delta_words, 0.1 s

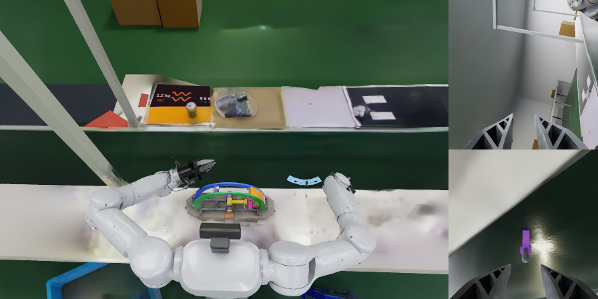R 594 1258 585, 51 74 43, -64 0 77, 23. L -77 1024 582, 92 -26 31, 30 95 -10, 17. Camera 1317, -2 85 53, 100 2 0

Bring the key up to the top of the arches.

R right 2 down 5 away 2 tipaway 0 close 1 L right 0 tipaway 0 close 1
